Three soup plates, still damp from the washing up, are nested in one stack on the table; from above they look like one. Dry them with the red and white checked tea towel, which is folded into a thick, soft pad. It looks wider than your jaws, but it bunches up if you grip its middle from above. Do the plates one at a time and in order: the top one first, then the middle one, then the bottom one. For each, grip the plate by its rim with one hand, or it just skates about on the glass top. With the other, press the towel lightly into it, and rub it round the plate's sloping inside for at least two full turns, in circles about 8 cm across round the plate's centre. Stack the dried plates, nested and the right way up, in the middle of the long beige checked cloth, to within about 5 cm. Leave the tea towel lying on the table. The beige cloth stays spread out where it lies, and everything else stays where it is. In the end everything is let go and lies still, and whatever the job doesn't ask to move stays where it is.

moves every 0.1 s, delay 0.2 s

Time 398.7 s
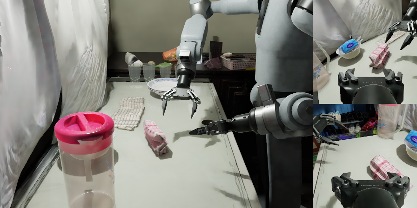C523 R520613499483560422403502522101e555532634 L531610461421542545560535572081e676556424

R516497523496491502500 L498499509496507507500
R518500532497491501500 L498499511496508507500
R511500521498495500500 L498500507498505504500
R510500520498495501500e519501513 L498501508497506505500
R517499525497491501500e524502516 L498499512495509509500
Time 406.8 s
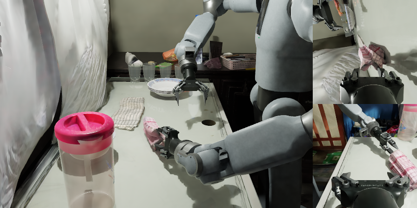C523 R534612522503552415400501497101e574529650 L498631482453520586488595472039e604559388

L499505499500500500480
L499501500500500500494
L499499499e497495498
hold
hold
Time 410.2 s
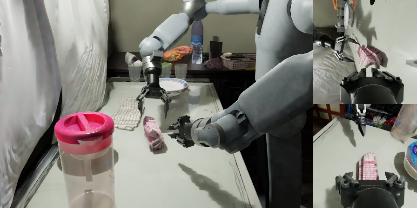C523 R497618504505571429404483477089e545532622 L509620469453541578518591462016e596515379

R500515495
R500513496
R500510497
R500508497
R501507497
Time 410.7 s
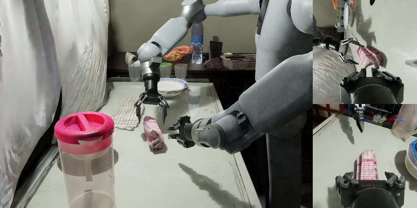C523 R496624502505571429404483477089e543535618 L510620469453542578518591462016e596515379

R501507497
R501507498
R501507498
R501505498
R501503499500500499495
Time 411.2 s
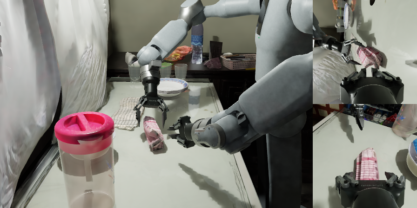C523 R495627501505571429404483477089e543536617 L510620469453542578518591462016e596515379

R501502499500500499495
R501501499500500500494
R502501498500500500494
R502501499500500500494
R501501500500500500494
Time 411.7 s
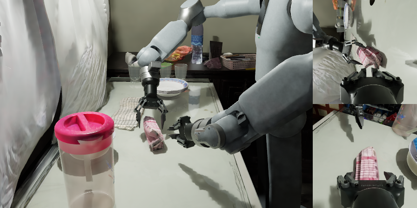C523 R495627501505571429404483477082e543537617 L510620469453542578518591462016e596515379

R501501500500500500494
R500500500500500500494
R500500500500500500494
R500500500500500500494
R500500500500500500494
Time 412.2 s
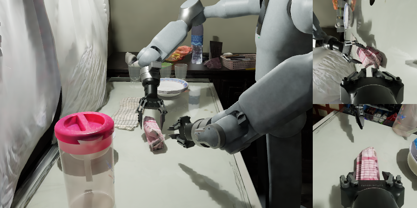C523 R496627501505571429404483477073e543537617 L510620469453542578518591462016e596515379

R500500500500500500494
R500500500500500500494
R500500500500500500494
R500500500500500500494
R500500500500500500494
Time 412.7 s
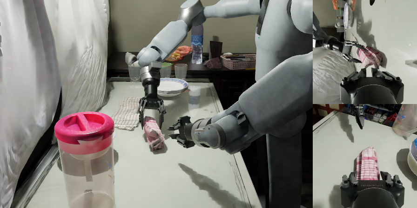C523 R496627501505571429404483477063e543537617 L510620469453542578518591462016e596515379

R500500500500500500494
R500500500500500500494
R500500500500500500494
R500500500500500500494
R500500500500500500494
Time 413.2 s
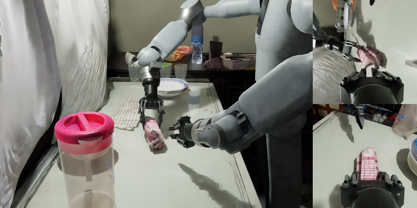C523 R496627501505571429404483477054e543537617 L510620469453542578518591462016e596515379

R500500500500500500494
R500500500500500500494
R500500500500500500494
R500500500500500500494
R500500500500500500494
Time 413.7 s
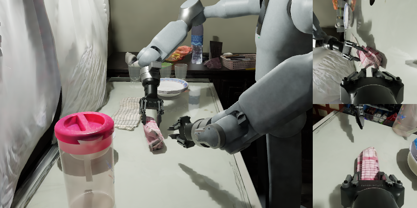C523 R496627501505571429404483477044e543537617 L510620469453542578518591462016e596515379

R500500500500500500494
R500500500500500500494
R500500500500500500494
R500500500500500500495
R500500500500500500495
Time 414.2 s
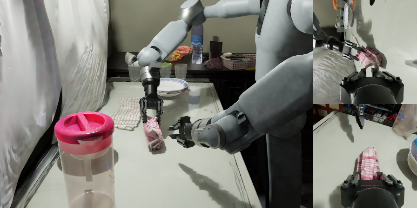C523 R496627501505571429404483477039e543537617 L510620469453542578518591462016e596515379

R500500500500500500507
hold
hold
hold
hold
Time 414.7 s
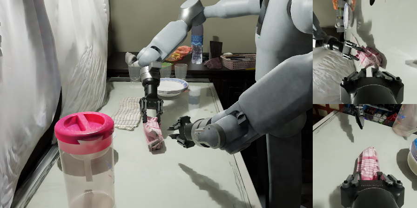C523 R496627501505571429404483477039e543536618 L510620469453542578518591462016e596515379

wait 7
R503485502500503498500
R506470504500506497500
R514457510500509496500
R526455515500512494500
R532471518499510495500e530498538
R534486517499506497500e530506533
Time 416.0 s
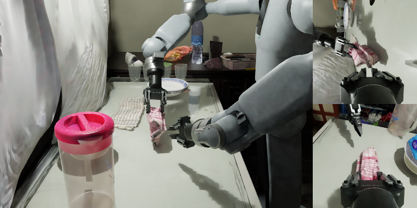C523 R501614506500572430401492491039e548532626 L510620469453542578518591462016e596515379

R534496517499506496500
R522495510499504498500
R518496510499504498500
R518497510499504498500
R519499511500504498500
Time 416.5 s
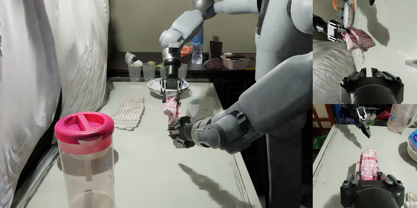C523 R515611514496571430400497502038e561532640 L510620469453542578518591462016e596515379

R516499508500503498500
R513499507500502498500
R507499505
R506500504500501499507
R505500504500502499500
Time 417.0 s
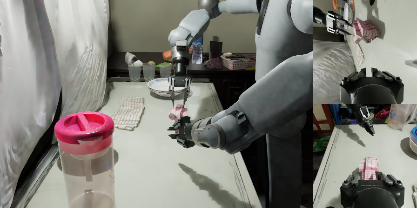C523 R521610517495571430400499506036e566531645 L510620469453542578518591462016e596515379

R506501504e503492503
R506500504500501500507e502491503
R504499504500501500500
R504499503
R504499503500501499507
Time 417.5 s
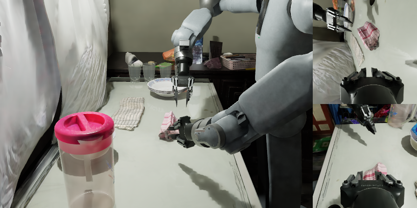C523 R524611519494571430400500508032e568530646 L510620469453542578518591462016e596515379

R502500502
hold
R499500501500501500507
hold
hold
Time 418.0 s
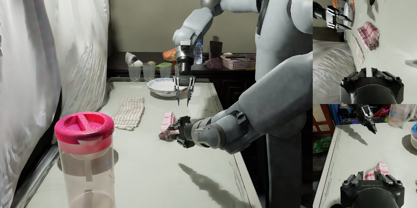C523 R525610520494571430400501509030e569529647 L510620469453542578518591462016e596515379

R500500501500500500507
hold
hold
R500500500500500500507
hold
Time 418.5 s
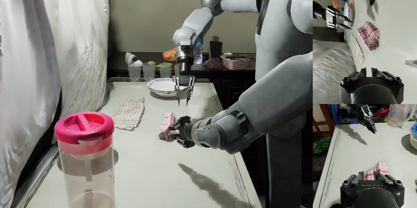C523 R525610520494571430400501510026e569529647 L510620469453542578518591462016e596515379

hold
R500500500500500500507
hold
hold
R500500500500500500507
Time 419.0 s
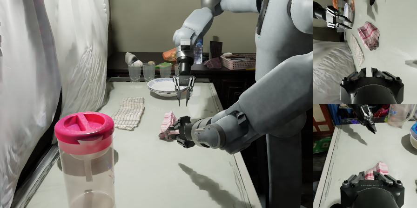C523 R525610520494571430400501510023e569529647 L510620469453542578518591462016e596515379

hold
hold
R500500500500500500507
hold
hold
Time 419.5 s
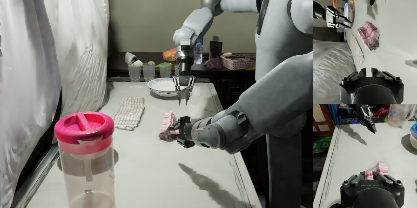C523 R525610520494571430400501510020e569529647 L510620469453542578518591462016e596515379

R500500500500500500507
hold
hold
R500500500500500500507
hold
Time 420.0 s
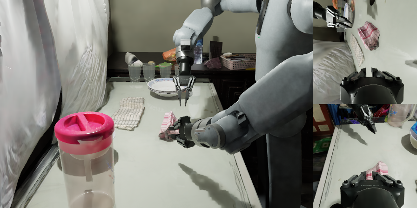C523 R525610520494571430400501510016e569529647 L510620469453542578518591462016e596515379

hold
R500500500500500500507
hold
hold
R500500500500500500507
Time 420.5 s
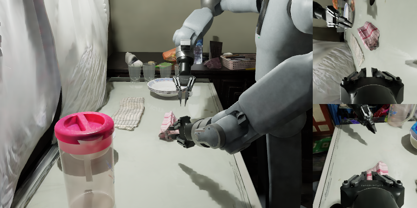C523 R525610520494571430400501510013e569529647 L510620469453542578518591462016e596515379

hold
hold
R500500500500500500507
hold
hold
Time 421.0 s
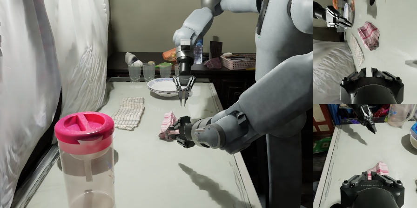C523 R525610520494571430400501510010e569529647 L510620469453542578518591462016e596515379

R500500500500500500507
hold
hold
R500500500500500500507
hold
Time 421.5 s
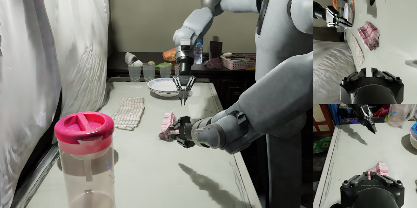C523 R525610520494571430400501510007e569529647 L510620469453542578518591462016e596515379

hold
R500500500500500500507
hold
hold
R500500500500500500507
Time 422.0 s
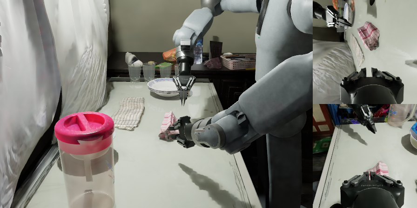C523 R525610520494571430400501510003e569529647 L510620469453542578518591462016e596515379

hold
hold
R500500500500500500507
hold
hold
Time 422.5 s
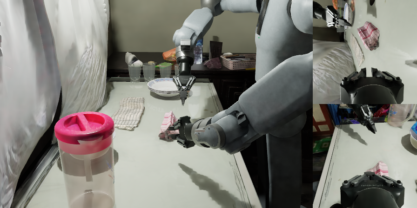C523 R525610520494571430400501510000e569529647 L510620469453542578518591462016e596515379

hold
R487506503500500500490
R475512507
R479511506
R484511504
R485512502
R483513503
R486511503
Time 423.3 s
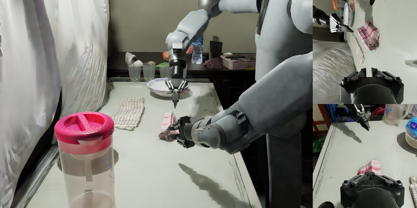C523 R516615522494571430400501510000e566531645 L510620469453542578518591462016e596515379

R489509502
R494505501
R497505499
R499507498
R499508498
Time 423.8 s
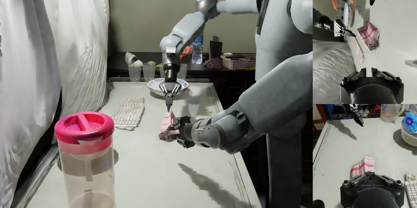C523 R511619523494571430400501510000e563532642 L510620469453542578518591462016e596515379

R499507498
R498506498
R499506498
R498505498
R499503498
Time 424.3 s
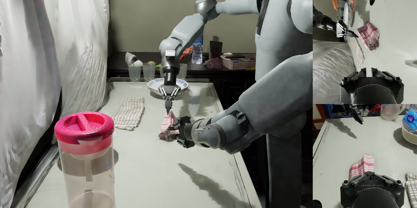C523 R510622523494571430400501510000e563534641 L510620469453542578518591462016e596515379

Re502505500
Re502505501
hold
hold
hold
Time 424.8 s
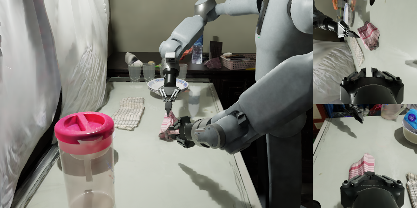C523 R510623522494571430400501509000e562535641 L510620469453542578518591462016e596515379

R499502501
R499504501
R500506500
R501504499
R502504499
R502505498
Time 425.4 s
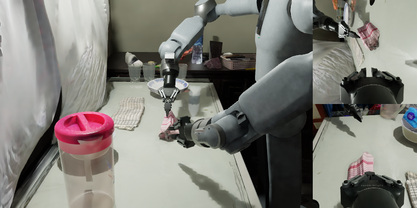C523 R510625523494571430401501510000e563536641 L510620469453542578518591462016e596515379

R502506498
R504504498
R506501498
R507500498
R507501499
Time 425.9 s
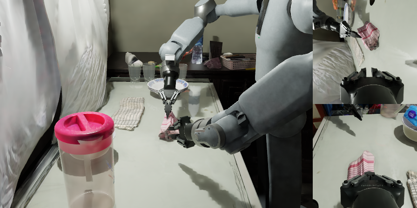C523 R511626522494571430400501510000e563536641 L510620469453542578518591462016e596515379

R507502500
R507502500
R507502500
R508502499
R507502499
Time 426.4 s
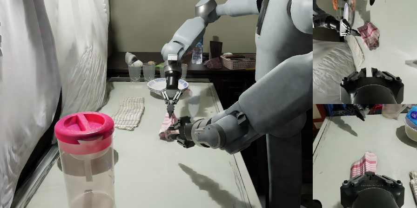C523 R513626522494571430400501510000e564536642 L510620469453542578518591462016e596515379

R507502499
R508502500
R508502500
R507503500
R507504499e505506502
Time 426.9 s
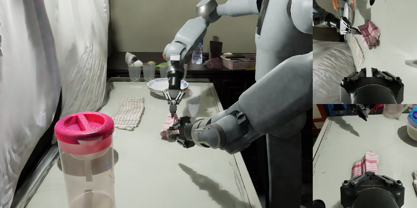C523 R516626522494571430400501510000e565537642 L510620469453542578518591462016e596515379

R507504499e505506502
R507503499
R507504500
R507504500
R507505500
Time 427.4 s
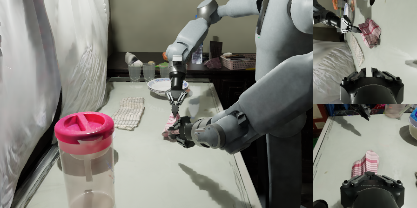C523 R518627521494571430400501510000e566538643 L510620469453542578518591462016e596515379

R508506501
R508507501
R509508501
R509509501
R509508501
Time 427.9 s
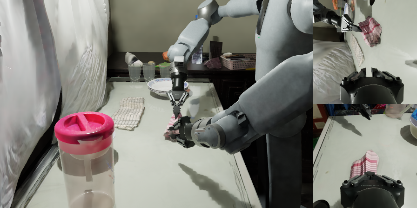C523 R519627521493571430400500510000e567539643 L510620469453542578518591462016e596515379

R509510501
R510511502
R511512502
R511512502
R511511503
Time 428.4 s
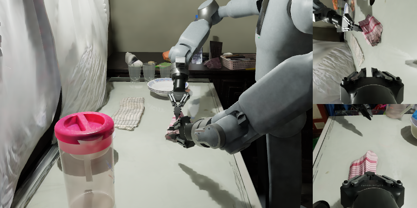C523 R520628520492570429401499510000e567539643 L510620469453542578518591462016e596515379

R510511503
R510511503
R509510504
R509510504
R509510504
R509510504
R509510504
R511510503
R514509503
R514509503
R513509504
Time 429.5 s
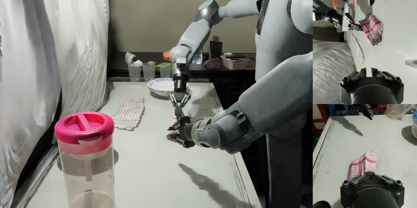C523 R521628520493570429400499510000e567540644 L510620469453542578518591462016e596515379

R513509504
R513509503
R513509503
R513509503
R512509503
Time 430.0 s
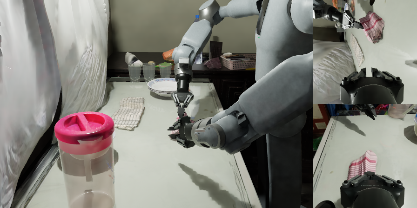C523 R524628520493570429400500510000e568540644 L510620469453542578518591462016e596515379

R513510503
R513510503
R513510503
R514510504
R514511504
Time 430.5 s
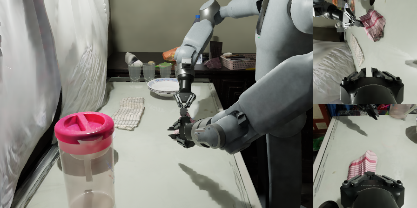C523 R526628519493570429400499510000e569540645 L510620469453542578518591462016e596515379

R514511504
R514511504
R514512504
R514513504
R513512505502500498500
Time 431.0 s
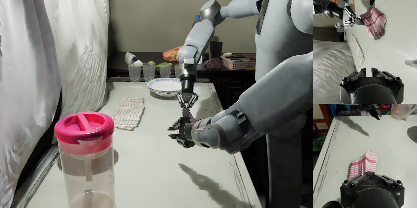C523 R528628519492570429400499510000e570540645 L510620469453542578518591462016e596515379

R512512505502500498500
R511512505502499497500
R510512505502499497500
R509512505502500497500
R509512505503500498500
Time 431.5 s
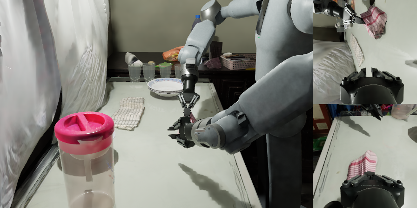C523 R529628519492569428400499510000e571540646 L510620469453542578518591462016e596515379

R509512505503500498500
R509512505502500497500
R509512505502500497500
R509512505502499497500
R506503505502499498500
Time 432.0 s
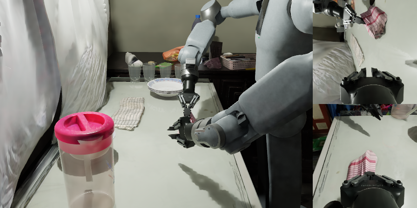C523 R529629519492570429401499510000e571540646 L510620469453542578518591462016e596515379

R502494506503500498500
R501488505502500495500
R500483500499500494500
R498486499499500494540
R500492500499500494540
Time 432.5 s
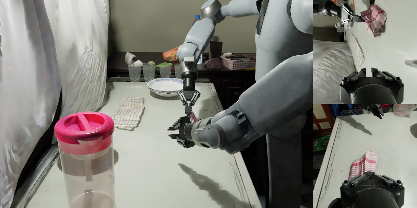C523 R530625521498571430401506509000e570538646 L510620469453542578518591462016e596515379

R498499499499500495540
R499505499500500495532
R499507499500500498519
R500508499500500500510
R501507499
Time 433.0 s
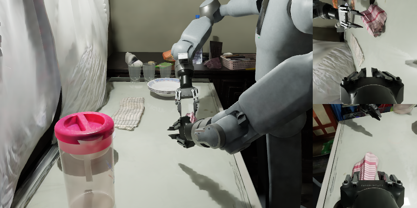C523 R530624521503571429402515510057e569537645 L510620469453542578518591462016e596515379

R501507499
R501505498
R502505498
R501505499
R501506499
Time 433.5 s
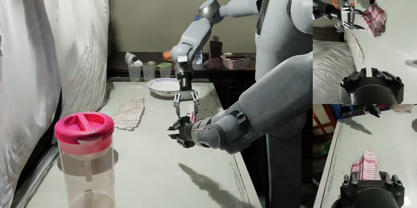C523 R530627521503571429402514510059e568539645 L510620469453542578518591462016e596515379

R501504499500500500462
R502502498500499500462
R502501499500499500473
R501500499499500500484
R501500499499500500484
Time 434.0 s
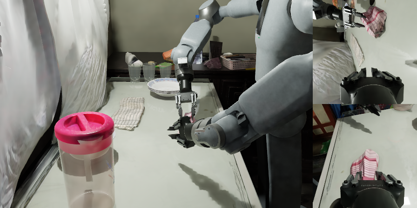C523 R530629521503571429402514510038e568539644 L510620469453542578518591462016e596515379

R501501499500500499484
hold
hold
hold
hold
